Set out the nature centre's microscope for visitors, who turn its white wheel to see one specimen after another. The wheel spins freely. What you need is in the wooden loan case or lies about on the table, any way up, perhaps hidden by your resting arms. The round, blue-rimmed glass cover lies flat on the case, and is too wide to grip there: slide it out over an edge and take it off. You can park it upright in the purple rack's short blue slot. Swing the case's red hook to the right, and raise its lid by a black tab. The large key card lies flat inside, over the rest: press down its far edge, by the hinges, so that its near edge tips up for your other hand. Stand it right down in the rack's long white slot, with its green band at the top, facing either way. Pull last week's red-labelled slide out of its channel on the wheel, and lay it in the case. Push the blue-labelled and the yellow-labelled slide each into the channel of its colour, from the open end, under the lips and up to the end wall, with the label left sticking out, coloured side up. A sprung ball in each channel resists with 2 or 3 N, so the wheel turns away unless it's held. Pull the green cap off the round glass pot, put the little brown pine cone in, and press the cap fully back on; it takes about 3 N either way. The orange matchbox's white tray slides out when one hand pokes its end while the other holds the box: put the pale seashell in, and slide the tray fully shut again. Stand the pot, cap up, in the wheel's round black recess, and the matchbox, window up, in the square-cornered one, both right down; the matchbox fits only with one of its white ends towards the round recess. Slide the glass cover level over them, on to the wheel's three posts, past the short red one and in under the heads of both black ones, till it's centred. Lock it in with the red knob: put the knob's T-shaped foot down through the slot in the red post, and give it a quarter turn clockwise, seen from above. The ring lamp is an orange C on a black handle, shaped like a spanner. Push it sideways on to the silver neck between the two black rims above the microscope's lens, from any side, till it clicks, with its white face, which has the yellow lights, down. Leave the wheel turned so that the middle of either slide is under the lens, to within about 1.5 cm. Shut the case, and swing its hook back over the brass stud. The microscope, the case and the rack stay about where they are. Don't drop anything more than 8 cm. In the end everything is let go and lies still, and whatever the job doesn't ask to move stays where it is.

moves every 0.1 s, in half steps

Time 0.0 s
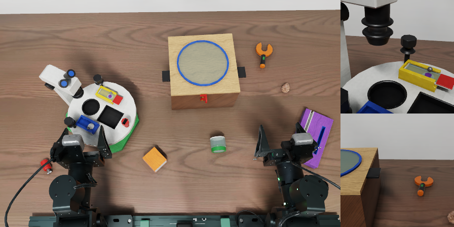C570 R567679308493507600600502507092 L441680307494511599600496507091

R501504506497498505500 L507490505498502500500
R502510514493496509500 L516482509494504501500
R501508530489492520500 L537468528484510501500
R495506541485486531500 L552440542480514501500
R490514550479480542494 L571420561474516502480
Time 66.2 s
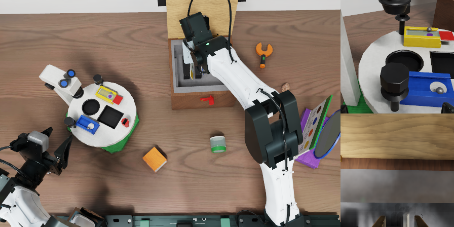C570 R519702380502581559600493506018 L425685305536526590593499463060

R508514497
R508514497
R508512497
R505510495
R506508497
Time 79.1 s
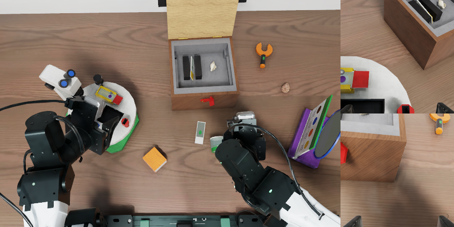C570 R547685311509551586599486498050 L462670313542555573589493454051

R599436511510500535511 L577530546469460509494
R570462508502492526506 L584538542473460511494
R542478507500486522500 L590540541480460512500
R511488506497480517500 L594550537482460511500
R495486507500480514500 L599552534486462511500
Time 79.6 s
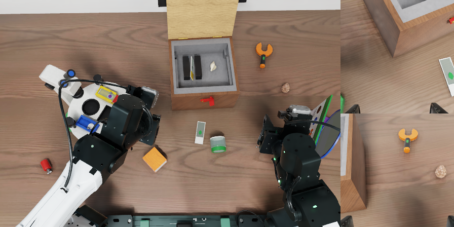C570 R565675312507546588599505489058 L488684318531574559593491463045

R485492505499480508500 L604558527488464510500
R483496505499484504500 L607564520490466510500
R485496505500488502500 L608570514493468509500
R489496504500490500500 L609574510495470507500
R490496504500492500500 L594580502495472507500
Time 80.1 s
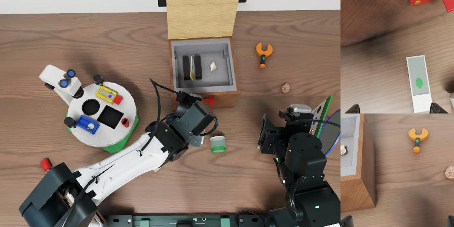C570 R564675312502547589600508494058 L512703317517585550596496474045

R492496503500494500500 L581582498495474507500
R494496503 L547574500499478506500
R498500502 L521564503503482506500
R498502502 L501542508507486503500
L497532509507490503500
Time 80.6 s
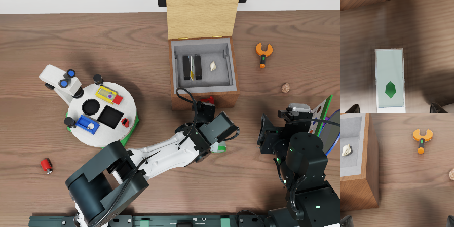C570 R563674312499547589600508496058 L521718316511588547598497483045

L492524503507494505500
L486526500506496509500
L484520499506496509500
L483518497504496510500
L483516497504496510500
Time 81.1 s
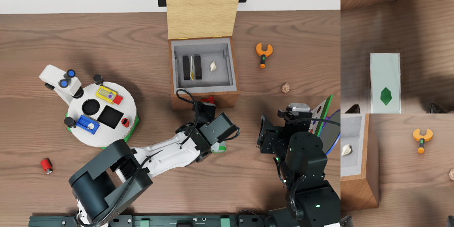C570 R563674312499547589600508496058 L522719317512587547599496484045

L484514499506496509500
L484514499506496509500
L484514499506496509500
L487512496503498508500
L493506497
hold
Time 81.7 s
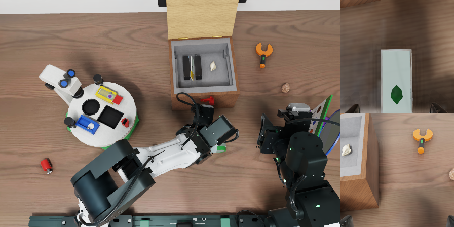C570 R563674312500547589600508496058 L520721316508587549599500485045

hold
hold
hold
hold
L500504500
L500508500
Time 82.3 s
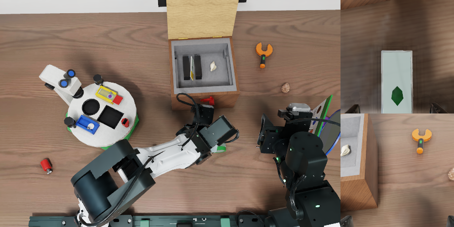C570 R563674312500546589600508496058 L520721317508587550599500485045

L500518498500500500494
L500526498498500500494
L498530498
L500528498
L500522498
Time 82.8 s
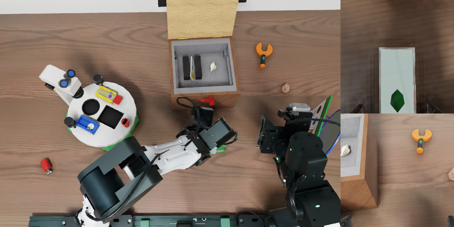C570 R563674312500546589600508496058 L520726317507587549599500485039

L500518498
L500512498
L500508500
L500506498
L500506498
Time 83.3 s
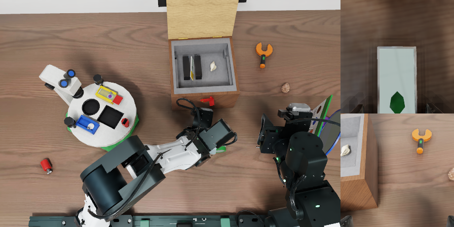C570 R563674312500546589600508496058 L520727317508586550599500485039

L500506498
L500506498
L500506498
L500506498
L500506498
L500506498
L500506498
L500506498
L500506498
L500506498
L500506498
L500504498498500500461
L500504498498500500461
L501504496498502500477
L501504496496502501477
L501504496496502501477
L501504496
L501504496
L501504496
L501504496
L501504496
L502504498
L501504496
L501504496
L501504496
L501504496
L501504496
L501504496
L501504496
L506490499499502496490
L509476503503502493490
R496508501493498505500 L503458508503500491490
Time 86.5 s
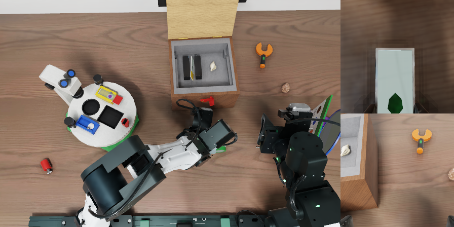C570 R563675312500547588600508496058 L520727317507586551599500486025

R490518502488496512500 L500442512502500489490
R473522499479490530500 L492418510502498486490
R460520493474488547500 L481396509503494479490
R448514491470484560500 L489394518507484456490
R437512490469482568500 L497402521507474436490
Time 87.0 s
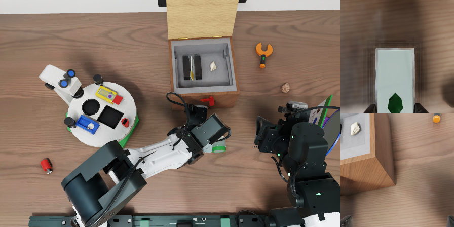C570 R560681312487560579596527495058 L517720316515587546599489489025

R431512490468480573500 L501420516504468426490
R429514486468478574500 L501430508499466423490
R427524476463478577500 L503430506499464421490
R426534468459478578500 L503426506498464419490
R425532466459478578500 L501426506498464419490
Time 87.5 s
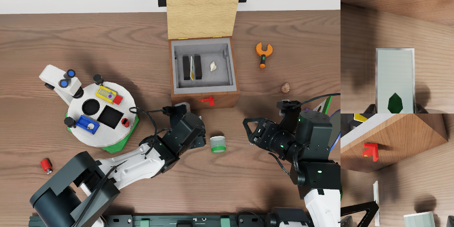C570 R550687311454564561576564491058 L518713316544573551583444508025

R427530466459480578500 L499428506496464419490
R430520469463480577500 L497438505493464422490
R432506473465480577500 L492448503491462422490
R434502471464480575500 L494448501491464422490
R436504468464478575500 L496448501489464423490
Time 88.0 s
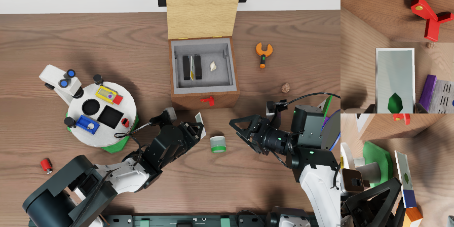C570 R539691310424547544544588481058 L519705316564546561541412523025

R446504467465480567500 L492458501485464425490
R453504465465482559500 L489460504485464425490
R466500467471486544500 L489464504487466435490
R474500468475488533500 L487468506487468445490
R480502469481490521500 L487470508491472459490
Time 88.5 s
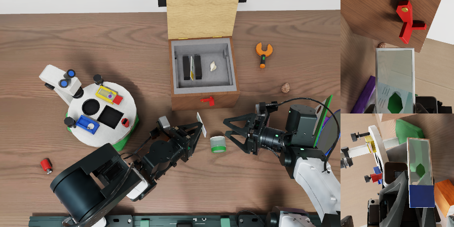C570 R534691310411530536521594473058 L519702315568525569501406533025

R485504472486492515500 L486468513497476468490
R487506474490492510500 L488468512500482478490
R488506476493492507500 L488470512502486486490
R490506477493492505500 L490468510504488489490
R493506483495494505500 L492468510507490491490
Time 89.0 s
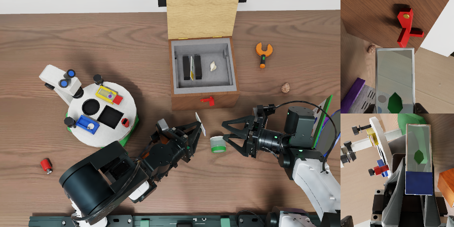C570 R533691308409527532516593467058 L518702316566521572488408537025

R496502490 L492468510507490493490
R497502494 L493470507507492495490
L495472505507494495490
L498478502505498495490
L500488502
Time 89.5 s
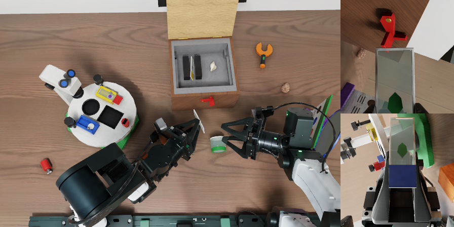C570 R532691306408526530515593467058 L517699317563517575484407534024

L500494500
L500496500
hold
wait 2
R494502503
R487506504
